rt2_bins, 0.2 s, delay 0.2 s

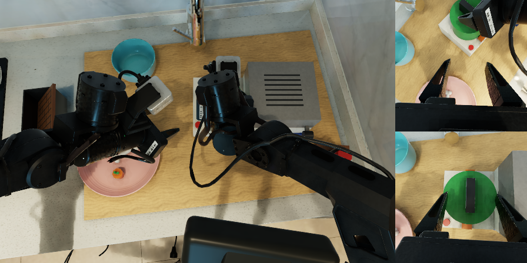R 471 27 138, 72 9 -68, 13 -99 0, 71. L 380 131 185, 52 -47 -71, -67 -74 0, 50. Camera 208 44 702, 30 4 -95, 13 -99 0

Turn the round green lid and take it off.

0 128 128 129 130 127 128 57 128 128 128 128 128 128 116
